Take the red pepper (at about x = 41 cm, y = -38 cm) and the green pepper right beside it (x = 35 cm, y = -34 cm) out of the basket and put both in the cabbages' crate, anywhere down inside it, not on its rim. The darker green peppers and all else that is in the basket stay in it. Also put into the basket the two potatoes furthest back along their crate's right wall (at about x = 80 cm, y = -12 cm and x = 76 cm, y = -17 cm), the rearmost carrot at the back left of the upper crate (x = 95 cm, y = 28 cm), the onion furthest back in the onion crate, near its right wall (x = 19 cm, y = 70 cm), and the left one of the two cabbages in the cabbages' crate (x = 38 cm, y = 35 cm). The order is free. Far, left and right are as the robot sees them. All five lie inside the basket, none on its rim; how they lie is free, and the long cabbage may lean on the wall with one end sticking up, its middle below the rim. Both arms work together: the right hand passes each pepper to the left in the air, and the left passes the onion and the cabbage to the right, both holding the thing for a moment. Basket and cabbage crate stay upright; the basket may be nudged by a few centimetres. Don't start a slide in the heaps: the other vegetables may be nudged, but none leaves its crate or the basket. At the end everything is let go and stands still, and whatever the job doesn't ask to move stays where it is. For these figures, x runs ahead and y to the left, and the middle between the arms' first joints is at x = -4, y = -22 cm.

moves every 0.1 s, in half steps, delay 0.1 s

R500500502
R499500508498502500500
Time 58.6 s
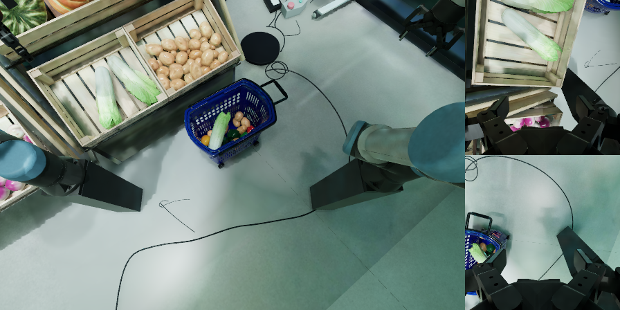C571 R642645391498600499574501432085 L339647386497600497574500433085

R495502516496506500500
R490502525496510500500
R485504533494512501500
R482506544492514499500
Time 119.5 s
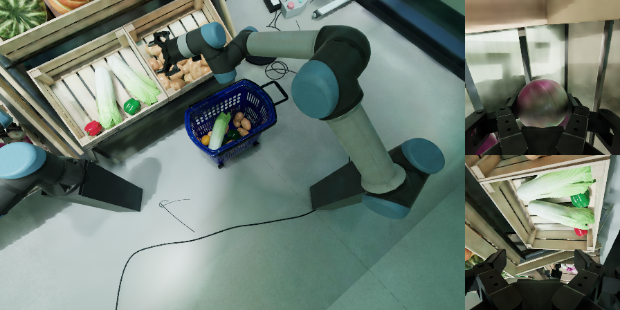C571 R425680410416552514523558422085 L263738362518589541590468530057

hold
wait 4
L495476494
L489452485
L486418475500502502490
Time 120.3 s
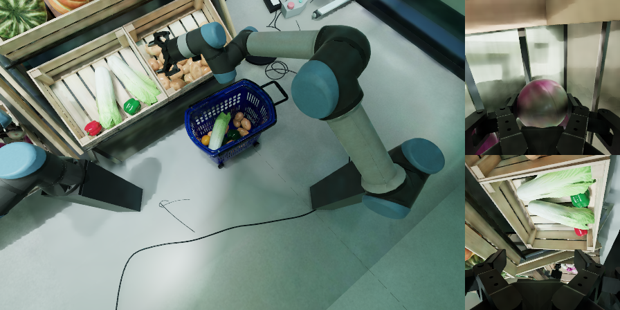C571 R425680410416552514523558422085 L263734361518589541590468530056

L487400469
L522394472495508507490
L556402475489514509490
L591414484483518512490
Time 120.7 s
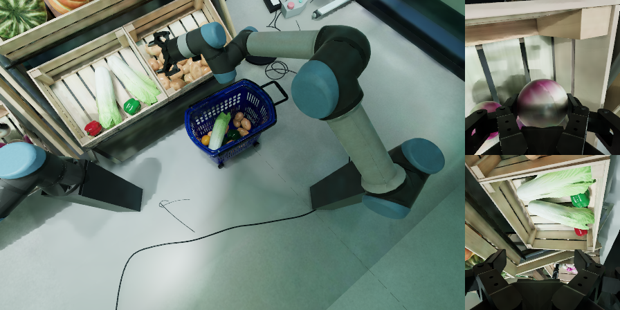C571 R425680410416552514523558422085 L266717355518591537592471527056

L599420487483520512490
L605424489481520512490
L603426489483520512490
L603426489481518514490
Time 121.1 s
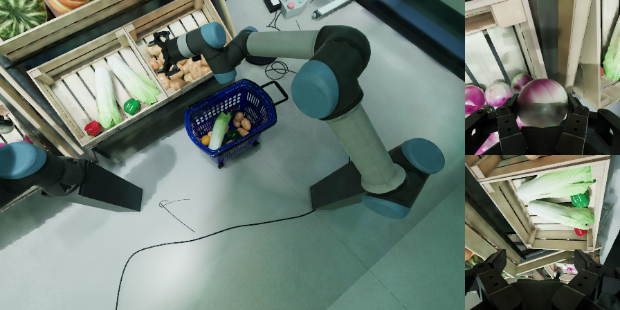C571 R425680410416552514523558422085 L285702353515596524596481518056

L603426489483520514490
L593434490483518512490
L583442491487516509490
L548466498492508505490
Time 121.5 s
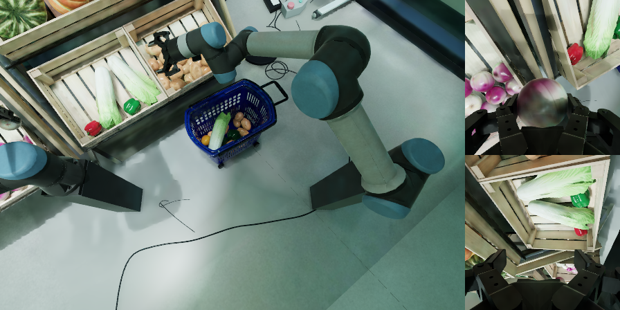C571 R425680410416552514523558422085 L302691350510599512599489509056

L520482500
L498496502
L498496504
L498496504
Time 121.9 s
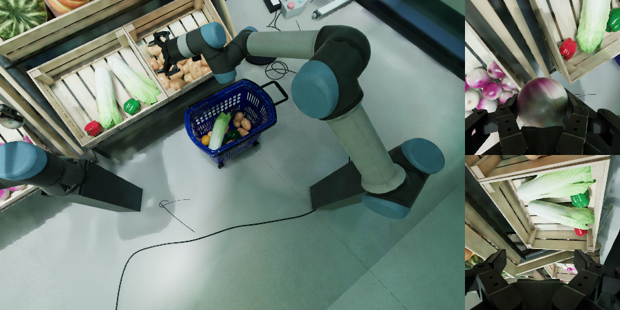C571 R425680410416552514523558422085 L305689350509599511599490508056

L500496504
hold
hold
hold
